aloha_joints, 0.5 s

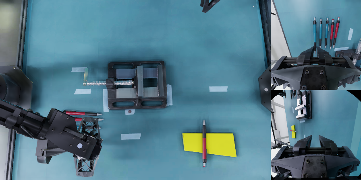R joints -57 12 11 32 83 -61, 237 -185 151, -47 33 -82, 87 0 -50, 27. L joints -25 14 21 -5 64 160, -163 167 56, 1 19 -98, 100 -7 -1, 9. Camera -156 1 782, 22 3 -98, -1 -100 -4
[-0.442, 0.238, 0.362, -0.087, 1.126, 2.797, 0.12, -1.000, 0.213, 0.185, 0.561, 1.455, -1.062, 0.38]

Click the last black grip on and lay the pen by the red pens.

[-0.447, 0.253, 0.375, -0.095, 1.127, 2.802, 0.00, -1.000, 0.213, 0.185, 0.561, 1.455, -1.062, 0.39]
